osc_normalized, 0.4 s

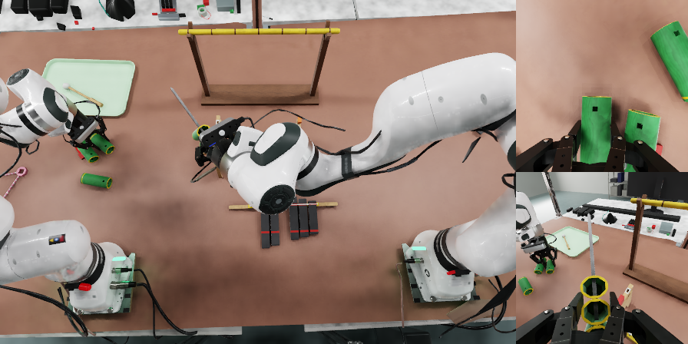R 296 149 299, 68 46 -57, 54 -84 -3, 40. L 437 600 18, -10 -18 -98, -78 63 -4, 40. Camera -90 16 1039, 36 1 -93, -3 -100 -2

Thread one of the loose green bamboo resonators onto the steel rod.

[-0.391, 0.058, -0.021, -0.145, 0.105, -0.069, 1.00, 0.000, 0.000, 0.000, 0.000, 0.000, 0.000, 1.00]
